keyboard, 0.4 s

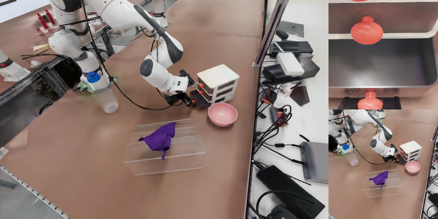R 78 611 565, 52 83 21, 38 0 -93, 20. Camera 638, -9 75 65, 99 12 0

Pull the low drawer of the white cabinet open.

> a15 s7 x20
